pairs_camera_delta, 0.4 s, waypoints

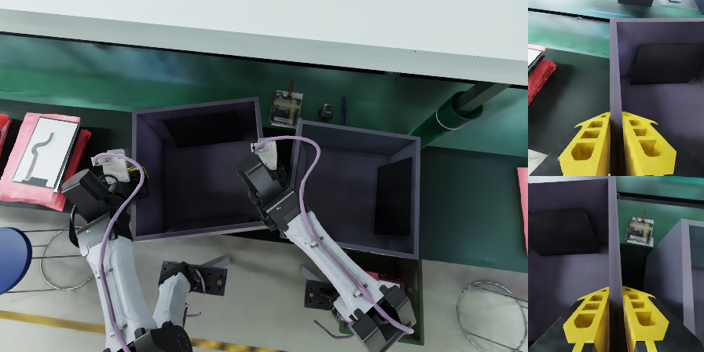R 1 -37 709, -7 -50 86, 99 -12 2, 12. L -352 -13 695, -8 -55 83, 99 -12 2, 12. Camera 857, -1 -23 -97

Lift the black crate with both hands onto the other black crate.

R: position x=+12 y=-8 z=-91 rotation rx=+3.6 ry=+1.6 rz=+4.1 grip=-12 | L: position x=+11 y=-33 z=-84 rotation rx=+3.6 ry=+1.3 rz=+4.2 grip=-12
